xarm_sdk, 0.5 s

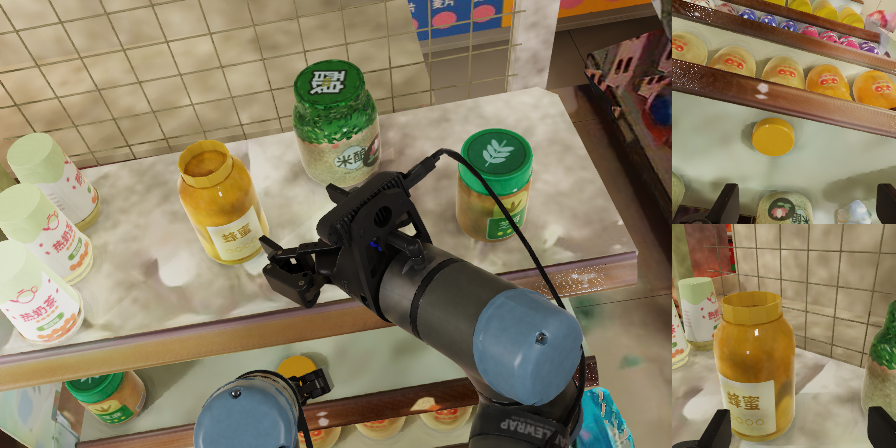R 428 78 369, 77 57 -29, 60 -80 0, 88. L 316 153 165, 44 11 -89, -28 96 -2, 88. Camera -4 7 908, 61 5 -79, -9 -99 -13
right.set_servo_cartesian([427.5, 78.0, 369.0, -179.8, -73.2, 36.6])
right.set_gripper_position(850)
left.set_servo_cartesian([316.1, 152.9, 164.8, -178.8, 26.7, -163.2])
left.set_gripper_position(850)

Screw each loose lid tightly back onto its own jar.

right.set_servo_cartesian([404.2, 92.9, 374.7, -181.1, -75.6, 45.5])
left.set_servo_cartesian([354.8, 130.8, 72.0, -179.5, 32.9, -164.3])
